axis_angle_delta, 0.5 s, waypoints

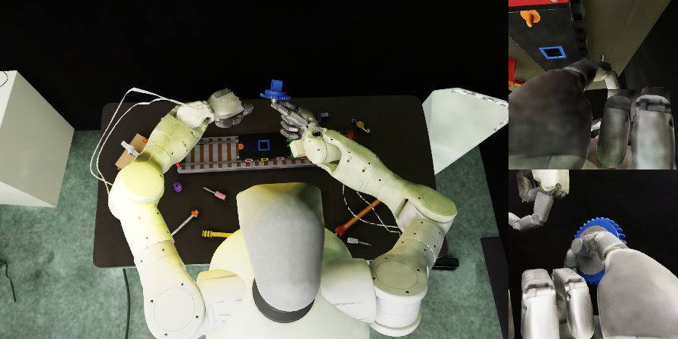R 571 -33 233, 47 85 23, -55 8 83, 17, tips -29 -84 196, -26 -106 196, -15 -76 99, 4 -80 92, 22 -87 79. L 584 61 142, 14 -39 -91, 64 -66 38, 0, tips -26 100 185, -28 105 185, -12 79 97, 5 80 91, 24 86 80. Camera 3 52 1301, 32 -1 -95, -7 -100 -1

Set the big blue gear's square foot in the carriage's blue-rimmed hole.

right position: -1.2 0.7 0.4; rotation: 0.66 0.63 -0.41 22.0; gripper: 0.0; thumb: 0.0 0.0 0.0; index: 0.0 0.0 0.0
left rotation: -0.12 -0.24 -0.96 0.1; thumb: 0.0 0.0 0.0; index: 0.0 0.0 0.0
